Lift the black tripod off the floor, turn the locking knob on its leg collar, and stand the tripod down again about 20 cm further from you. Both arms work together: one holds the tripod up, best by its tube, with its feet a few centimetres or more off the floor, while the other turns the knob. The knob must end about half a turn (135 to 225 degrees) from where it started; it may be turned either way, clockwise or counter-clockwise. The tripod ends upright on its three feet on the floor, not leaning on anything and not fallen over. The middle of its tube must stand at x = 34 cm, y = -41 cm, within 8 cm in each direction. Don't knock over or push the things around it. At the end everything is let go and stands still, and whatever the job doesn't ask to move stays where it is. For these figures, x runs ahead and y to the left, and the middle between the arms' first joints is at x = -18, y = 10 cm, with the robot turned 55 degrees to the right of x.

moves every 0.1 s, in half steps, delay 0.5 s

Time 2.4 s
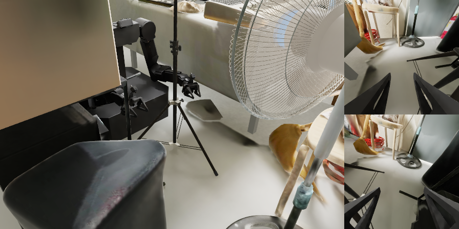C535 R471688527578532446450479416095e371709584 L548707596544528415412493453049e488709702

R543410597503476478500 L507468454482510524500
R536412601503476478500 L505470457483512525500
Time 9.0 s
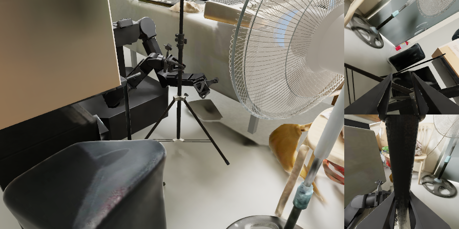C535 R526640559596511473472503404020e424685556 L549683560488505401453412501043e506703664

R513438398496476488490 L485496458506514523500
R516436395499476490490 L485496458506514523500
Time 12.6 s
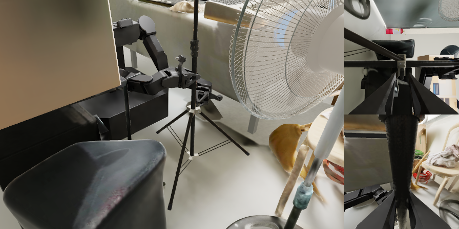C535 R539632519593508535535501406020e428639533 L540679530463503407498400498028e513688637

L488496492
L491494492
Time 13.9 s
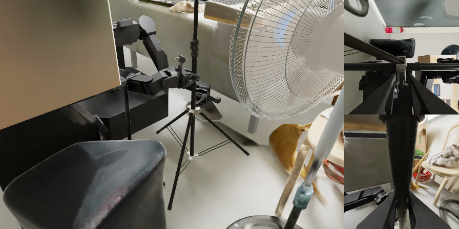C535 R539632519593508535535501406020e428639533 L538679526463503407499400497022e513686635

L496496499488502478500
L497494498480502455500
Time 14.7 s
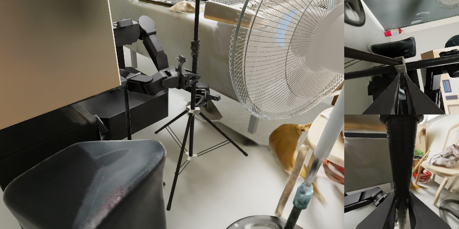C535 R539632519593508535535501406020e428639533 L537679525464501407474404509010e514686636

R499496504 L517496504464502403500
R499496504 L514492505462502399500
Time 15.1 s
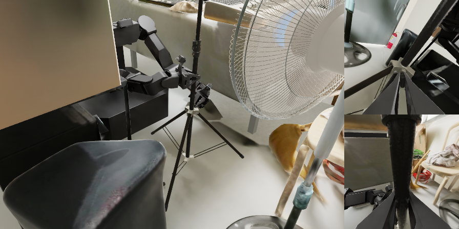C535 R539633519593508535535501406020e428639533 L535680525463501407416456533010e523679637

R501494510 L516490508459500396500
R501494513 L514492507458500397500
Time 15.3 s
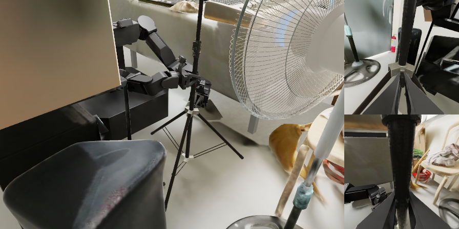C535 R539633518594508534534502406020e428639533 L534680524461501408408494539010e529673638

R501494513 L516492508468500423500
R501494513 L517494507476500443500
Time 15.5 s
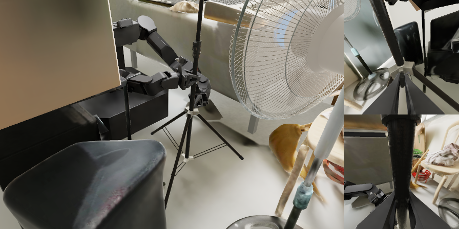C535 R539633518594508534534502406020e428639533 L534680524461501408414534537010e532669640

R501494513 L517494507488498468500e503500507
R501494513 L518492505499496494500e503502507
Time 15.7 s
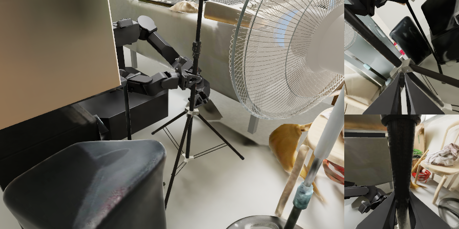C535 R539633518594508533533502406020e428639533 L534681524460502408435570530010e534668642

R502494508 L521488505
R502496508 L521492505
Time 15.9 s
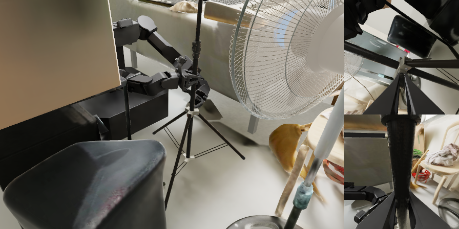C535 R539633518594508533533502406020e428639533 L534681524460503408463591518010e535667643

R502496508 L521494505
R502496508 L519494503
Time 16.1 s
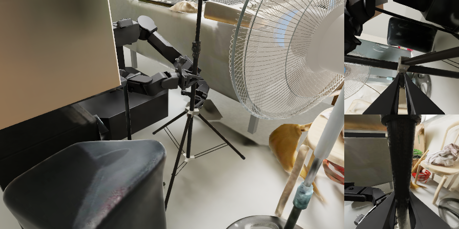C535 R539633518594508534534502406020e428639533 L534681524460503408481597512010e536666643

R502496508 L521492505
R502494508 L521494505
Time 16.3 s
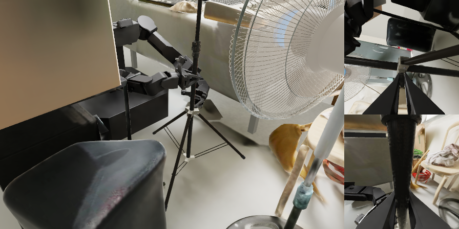C535 R539633518594508534534502406020e428639533 L534681525460504409482598512010e536667643

R502496508 L521492505
R502494508 L519494503
R502496508 L519494503
R502496508 L519492503
R502496508 L521494505
R502496508 L521494505497496501540
R502496508 L521492505497496501540
R503496502 L518496505500496500527
L511500502500498500507
R501500496 L509498504
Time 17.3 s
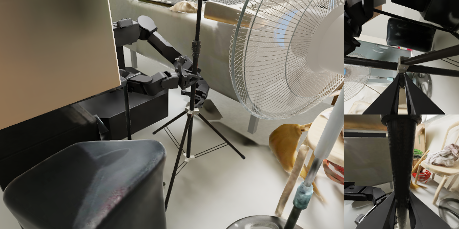C535 R539633518594508534534502406020e428639533 L534681525460504409482598512010e536667643

R499500494 L508500503
R499500494 L508500503
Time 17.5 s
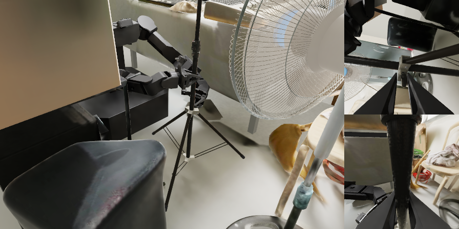C535 R539633519593508535535501406020e428639533 L535680525460503408482598511032e536667643

R498500496 L508500503512498525500
R499500494 L506500502521498551500
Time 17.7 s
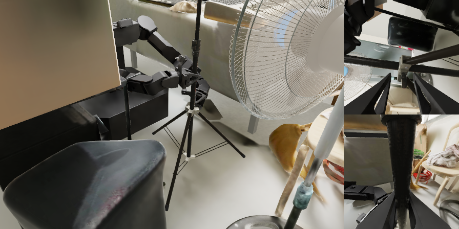C535 R539632520593508536536501407020e428639533 L535680525461503408482598510048e536667643

R498500496 L503496499528498572500
R499500494 L501494496537496592500
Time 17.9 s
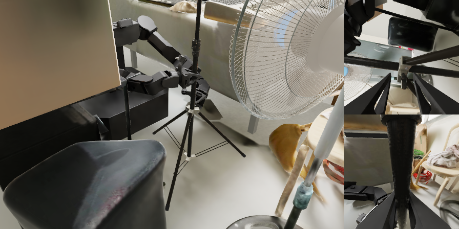C535 R539632520593508536536501407020e428639533 L535680525461503408482598510048e536667644

R499500497 L504494505536496587500
L496490509530498581500
R504498501499502502490 L500496524530496585500
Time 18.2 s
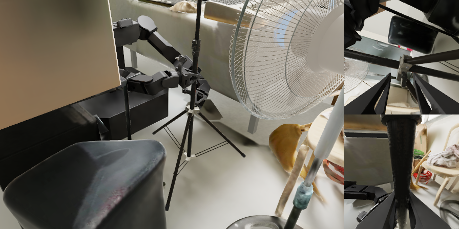C535 R539632520593508536536501407020e428639533 L536680525461502408468593516048e536667644

R508498503499504502490 L506504538533492590500
R526498515500508500490 L507524561534488588500
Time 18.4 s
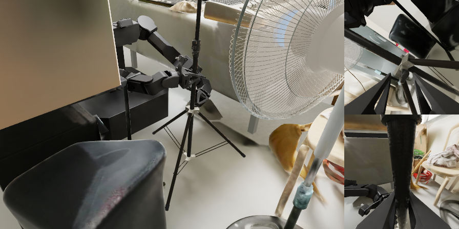C535 R539632520593508536536501407020e428639533 L538680527462503407441576527048e536667644

R541494532498510496490 L500534575532486589500
R567498555498512496490 L489528584522486571500
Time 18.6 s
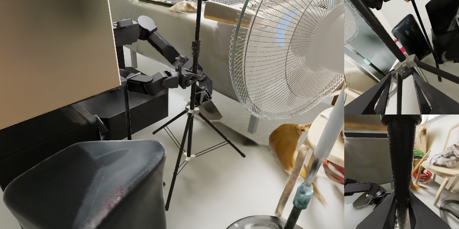C535 R539632520593507536536501407020e428639533 L539679528463504407420549534048e535668644

R586500570498516496490 L482510584513486549500
R596500579499518494490 L485492579504486534500e436568563
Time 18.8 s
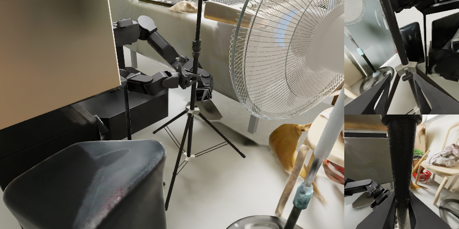C535 R539633519594509534534502406020e428639533 L540675531464503407408517536048e533672646

R596500586496518495490 L489492574503486521500e442556557
R591516580495518497490 L494494566500486517500
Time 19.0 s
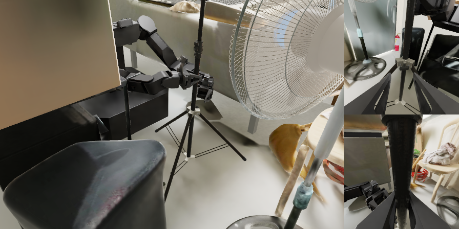C535 R542633517596509528528502404020e429640533 L544678538468505405407479530048e528681650

R586532573495516497490 L487498559501490510500
R560554555497510501490 L488500540500494507500
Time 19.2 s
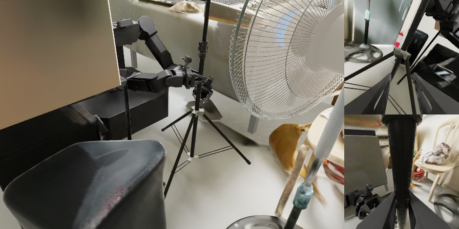C535 R548634518598509519519502402020e432642536 L544683547473507404414453521048e521691658

R539576536499506504490 L489500524499496502500
R514578512499504504490 L492498512
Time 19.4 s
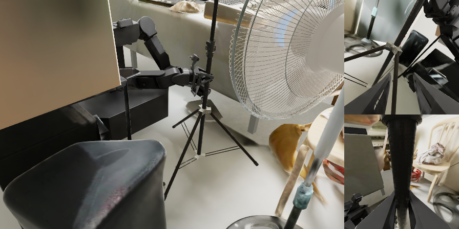C535 R558634523599508509509502400020e437644540 L545683555479507403419443514048e516697664

R504572498498504506490 L493500507
R502544501 L494506506
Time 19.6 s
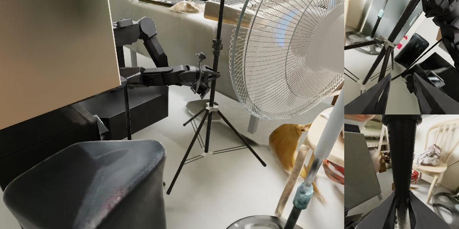C535 R566635529600505501501501400020e444645545 L545683561483507402422438509048e512700669

R502520508 L494508506
R504506512 L494508506
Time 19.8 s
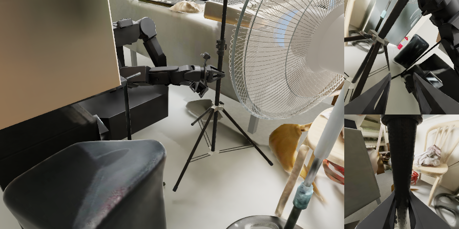C535 R572639534600504498498501400020e448646549 L545683564485506401424436508048e510702671

R503504514e499494497 L494506506
R503506514e499494497 L496504502
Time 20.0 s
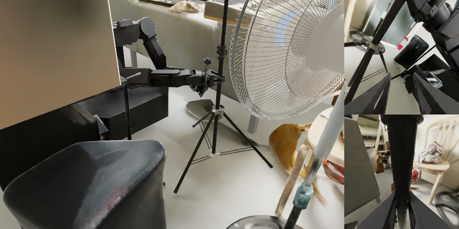C535 R573646534600505496496502400020e449648550 L544682564486506401424436507048e509703672

R499504509
R498502503
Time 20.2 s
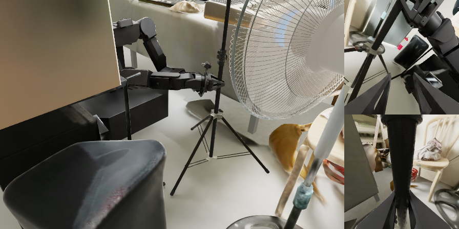C535 R573650533600507495495501400020e449649551 L544682564486506401424436507048e509703672

R499502504
R499502504
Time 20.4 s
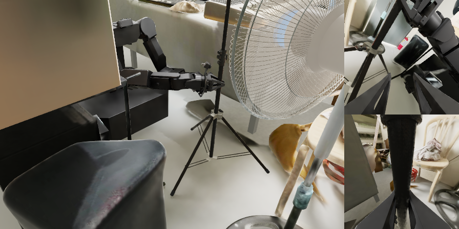C535 R573650533600506495495501400020e449649551 L544683565486506401424436507048e509703672

hold
hold
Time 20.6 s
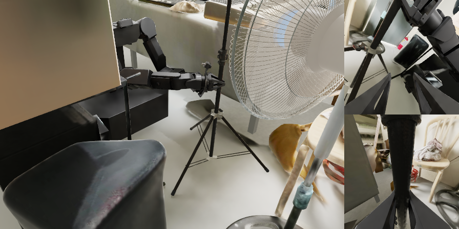C535 R574650534600506495495501400020e449649551 L544683565485506401424436507048e509703673

hold
hold
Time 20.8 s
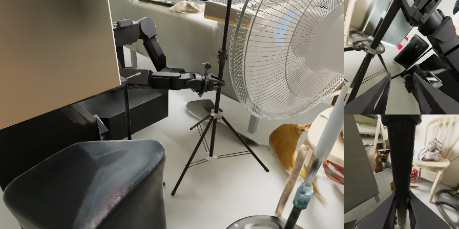C535 R574650534600506495495501400020e449649551 L544683565486506401424436507048e509703673

hold
hold
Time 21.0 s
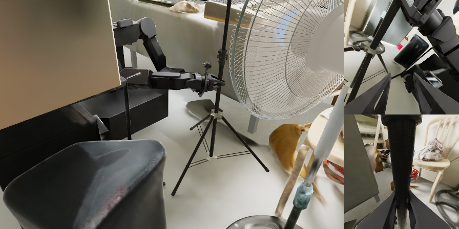C535 R574650535600506496496501400020e449649551 L544683565486506401424436507048e509703673

hold
hold
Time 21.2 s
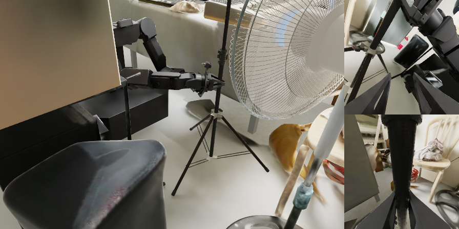C535 R574650535600506496496500400020e449648551 L544683565486506401424436507048e509703673

hold
R500500500500500500530
R500500500500500500530
R500504500502500501526
R497538486504504508507
R497552486503504509500
R498546489504502508500
R498538492504502505500
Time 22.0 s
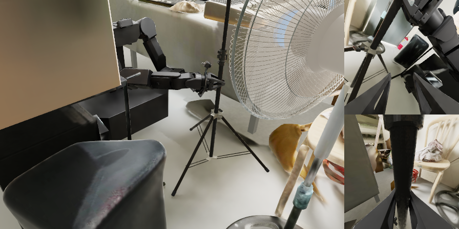C535 R574647536600504497497499400032e449648550 L544683565486506401424436507048e509703673

R477522499502502504532
R456506504501500503532
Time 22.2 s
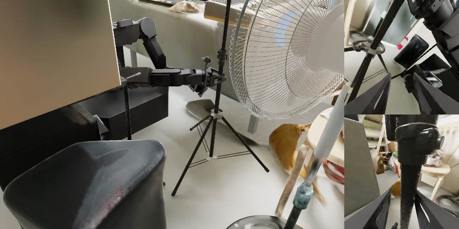C535 R574643537600501498498498400047e449647550 L544683565486506401424436507048e509703673

R425488505499498494520
R407474498500498493505
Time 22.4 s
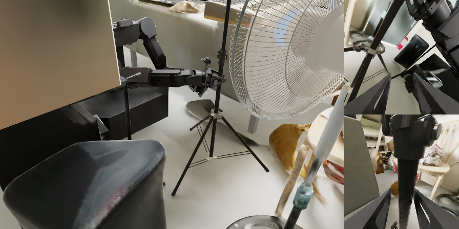C535 R574645536600503497497499400047e449647550 L544683565486506401424436507048e509703673

R418470507498496492500
R437470511498498492500
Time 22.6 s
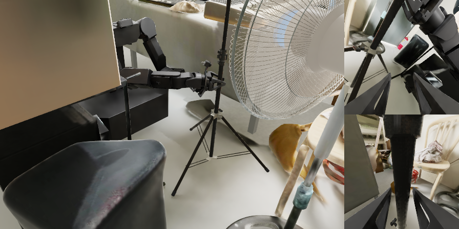C535 R573649535600506496496500400053e448649550 L544683565486506401424436507048e509703673

R470474516497496493500
R487478513499496494500
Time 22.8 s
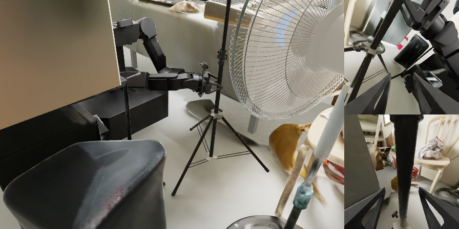C535 R568652535600509496495500400075e443654548 L544683565486506401424436507048e509703673

R496488499
R496488499
